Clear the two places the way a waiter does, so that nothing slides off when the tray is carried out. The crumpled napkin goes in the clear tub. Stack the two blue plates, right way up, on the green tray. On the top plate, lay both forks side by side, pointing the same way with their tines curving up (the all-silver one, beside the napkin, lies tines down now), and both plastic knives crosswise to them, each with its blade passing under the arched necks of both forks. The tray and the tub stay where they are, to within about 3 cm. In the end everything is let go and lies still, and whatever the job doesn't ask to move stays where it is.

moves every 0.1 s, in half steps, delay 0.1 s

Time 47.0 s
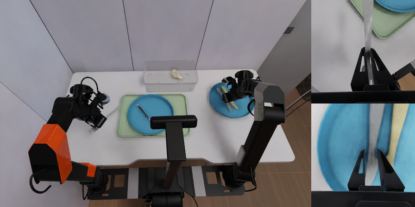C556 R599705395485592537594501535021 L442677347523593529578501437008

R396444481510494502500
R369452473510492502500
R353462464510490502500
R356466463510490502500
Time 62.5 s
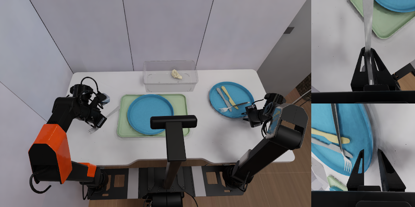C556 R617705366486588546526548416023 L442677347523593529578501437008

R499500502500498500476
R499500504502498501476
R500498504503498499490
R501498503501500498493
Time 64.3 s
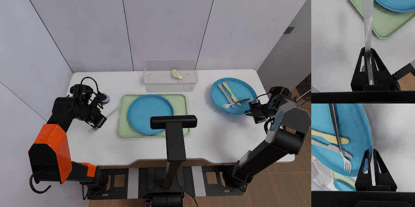C556 R616694365485589543526545415008 L442677347523593529578501437008

R503488510505498498493
R503488508505498498493
R503488508505500498493
R503488508505500498493
R503488508505500498493
R503488510507498498493
R503488508507498498493
R503488508505500498493
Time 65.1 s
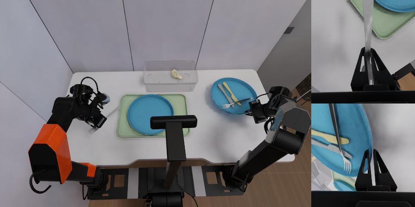C556 R616694365485589543526545415008 L442677347523593529578501437008

R503490508
R502490507505500498493
R502488507505498498493
R502488507505498498493
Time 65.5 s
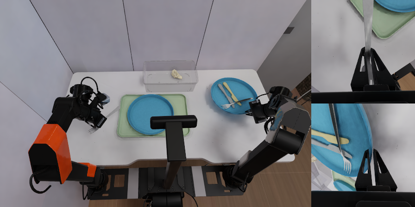C556 R617694365485589543526545415008 L442677347523593529578501437008

R502488507505500498493
R503488508507500498493
R503488508507498498493
R501488509505498498493
R502490507
R502490507
R503488508505500498493
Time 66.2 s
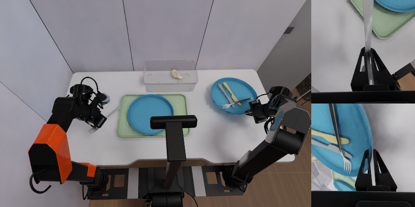C556 R617694365485589543526545415008 L442677347523593529578501437008

R503488508505500498493
R503488508505500498493
R491488501505496498493
R479488494505494498493
R455486478504490500493
R435484468505486498493
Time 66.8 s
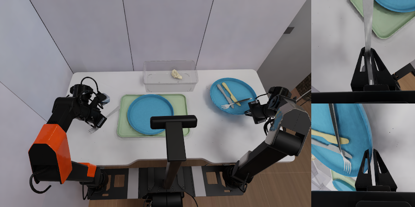C556 R614694363485589543528545415008 L442677347523593529578501437008

R413484458507482498493
R398480454507480498493
R390480457510478497493
R388480463510476497493
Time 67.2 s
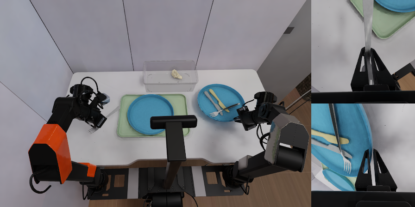C556 R597694354480590538536543417008 L442677347523593529578501437008

R387480471511476500493
R383482476510474502493
R381486481510474502493
R378490487508474501493
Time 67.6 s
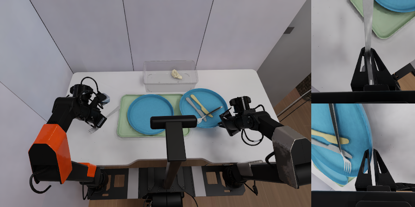C556 R575693347476590537547544423008 L442677347523593529578501437008

R376494494506474502493
R373498502503474503493
R373500513503476503493
R374502515504478501493
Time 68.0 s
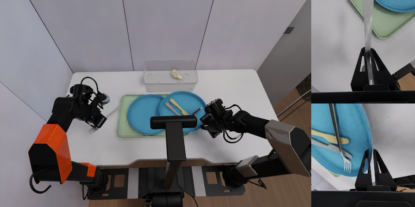C556 R552693345470589534558545432007 L442677347523593529578501437008

R374504522504480501493
R372506525501480503493
R386508529501484503493
R397508527502486501493
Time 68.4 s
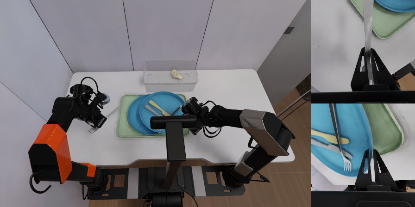C556 R530694348465589530566546441007 L442677347523593529578501437008

R426506519502490501493
R447502516501492503493
R472498511
R483492506
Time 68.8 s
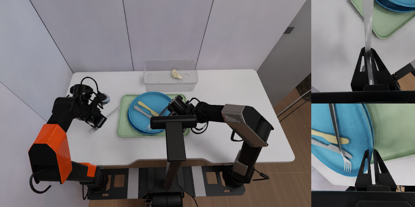C556 R519696351465589528570545444007 L442677347523593529578501437008

R490488505
R490486505
R490484505
R490484505
R490486505
R490486505
R490486505
R490486505
R490486505
R490486503
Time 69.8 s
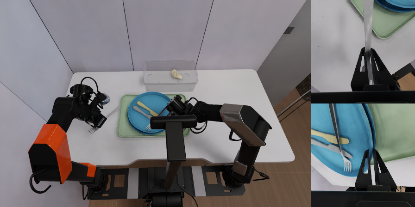C556 R518697351465589528570545444007 L442677347523593529578501437008

R493490502
R497494501
R499496502
R499496502
R499496502
R499496502
R499496502
R499496502
R499496502
R499496502
hold
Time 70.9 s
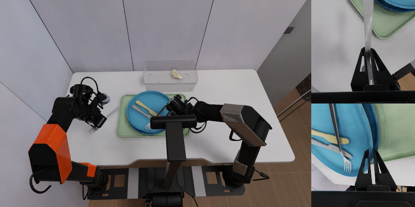C556 R517695351463589529569546445007 L442677347523593529578501437008

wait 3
R499504502
R499508504
R501516503
R502522501
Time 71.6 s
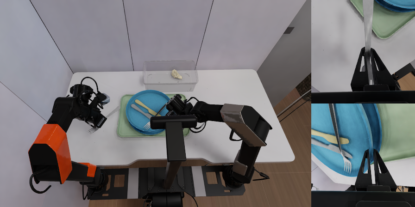C556 R516695352462588529569548446007 L442677347523593529578501437008

R504522500
R504518500
R504514500
R504510500
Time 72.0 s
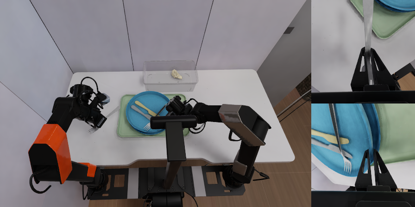C556 R516697352462588529569548446007 L442677347523593529578501437008

R504508500
R504508500
R504508501
R504506501
R504506501
R504506501
R503506499
R504506501
R502506501
R503506499
R503504499
R503504499
R503504499
R503504499
R503504499
R503504499
R503504499
hold
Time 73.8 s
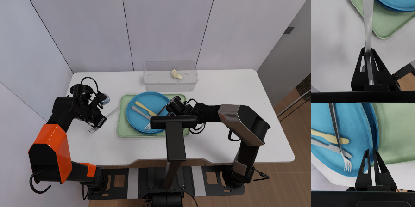C556 R516698352463588529570547446007 L442677347523593529578501437008

hold
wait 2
R500500500500500500514
R500498500500500500508
R502500501499500497505
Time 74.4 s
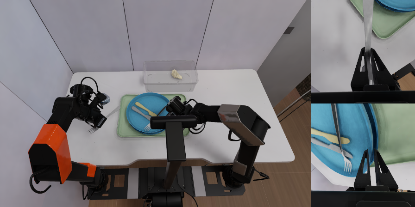C556 R516698352462588529569548446013 L442677347523593529578501437008

R503502497
R509490493
R515478489
R543456483500506500500 L514502503
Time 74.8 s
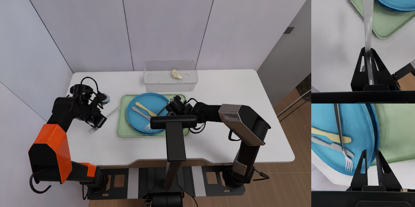C556 R516697352463588529570547446016 L442677347523593529578501437008

R568440479500512500500 L527504508
R609430480500524500524 L559508519
R636436480500532500524 L582514526
R649438481502536501513 L602520529498508499493
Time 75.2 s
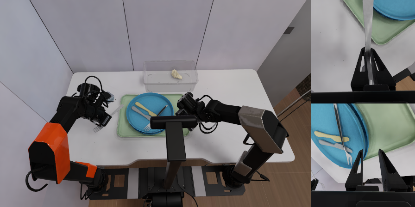C556 R531686349466588532563547438032 L448678349522592531580501440008

R647438480501536503500 L608522531497508501493
R614452482501528503500 L610526532497508501493
R581466484502520501500 L610532532497508501493
R541486488500508500500 L608538531497506501493
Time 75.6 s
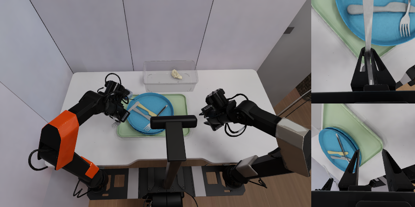C556 R555676347473588540548548426039 L467681355523592531579501439008

R518496492 L607542533497504503493
R507502494 L602544531497504503493
R505504493 L598546530497504503493
R504504495 L574540520497504503493
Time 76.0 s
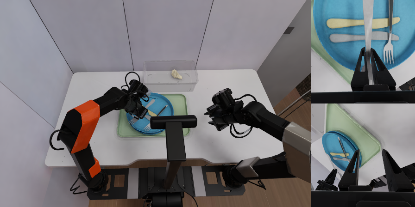C556 R559675347474587541546549426039 L486686362523592531579501438008

R502506494 L553532514
R504506495 L526520506
R504506495 L514508503
R505506493 L506502500
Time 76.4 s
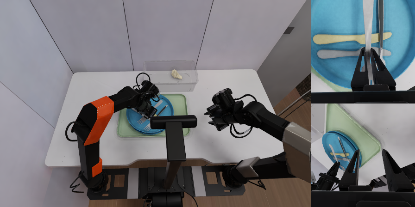C556 R559675347474587541546549426039 L494691364523593529578501437008

R503506493 L504500500
R502506494
R504506495
R504506495
R502506494
R502506494
R502506494
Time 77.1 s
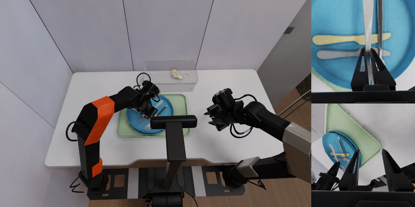C556 R559675347474587541546549426039 L494691364523593530578501437008

R504506495
R504506495
R502504494
R502504494
R501504496
R503504497
R503504497
R501504496
R501504496
R501504496
R501504496
R502504494
R501504496
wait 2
L499510502497496501493
L497520503496494500493
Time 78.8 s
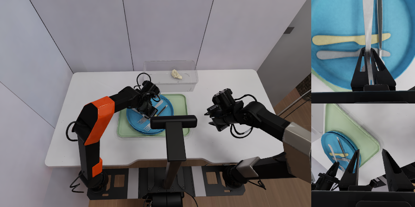C556 R559675346474588541546548425039 L494691364523593530578501438008

L497532503495492502493
L493538502495492502493
L494538498494496504493
L494532498
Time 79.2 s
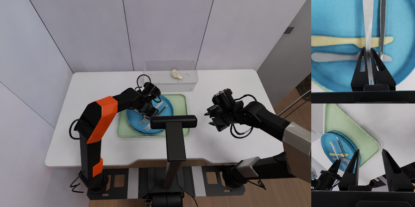C556 R559675346474588541546548425039 L495695365522593529581500441008

L496522499
L494516498
L494508498
L494504500
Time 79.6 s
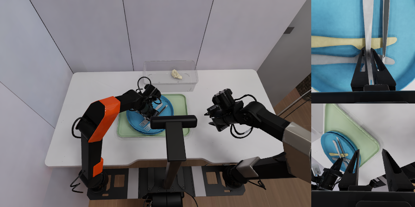C556 R559675346474588541546548425039 L495698365521594528581500441008

L494504500
L494504500
L494504500
L496504500
L496504500
L496502499
L496502499
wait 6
L500500500500500500514
L500498500500500500510
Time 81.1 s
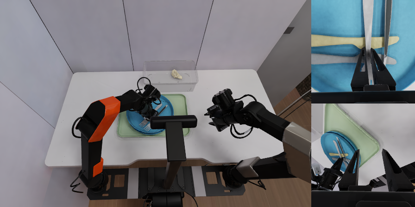C556 R559675346474588541546548425039 L494699365520594528581500441009

L500488500500500500507
L500476500
L497446497
L494422493
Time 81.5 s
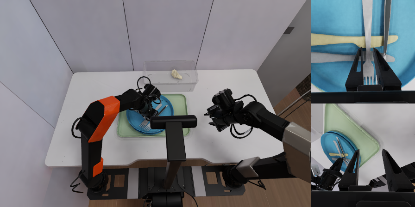C556 R559675346474588541546548425039 L494697364519594527581500441018

L490396487503500497540
L486386482506500496540
L488406482506500496538
L492430486503500497519
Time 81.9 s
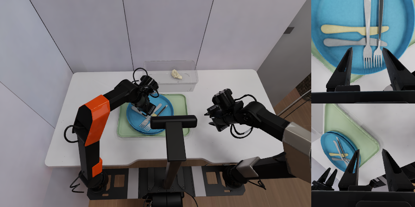C556 R559675346474588541546548425039 L491680362519594527581500442057

L497464490501502498507
L503486497
L501498496
L501500496
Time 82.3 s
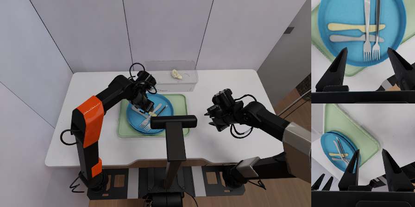C556 R559675346474588541546548425039 L490673361521594529581500442069

hold
L503498497
hold
hold
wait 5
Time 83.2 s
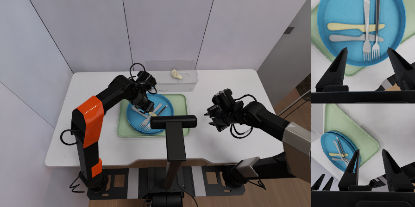C556 R559675346474588541546548425039 L490673360521594528581500442069

hold
hold
hold
hold
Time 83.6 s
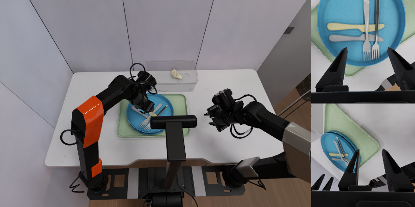C556 R559675346474588541546548425039 L490673360521594528581500442069

hold
hold
hold
hold
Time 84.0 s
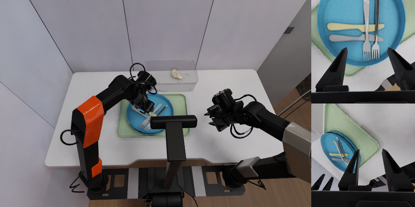C556 R559675346474588541546548425039 L490673360521594528581500441069

hold
hold
hold
hold
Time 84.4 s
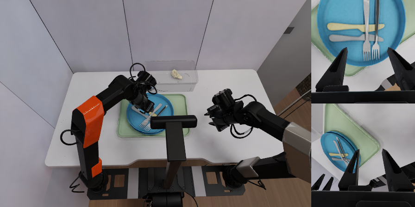C556 R559675346474588541546548425039 L490673360521594528581500441069

done
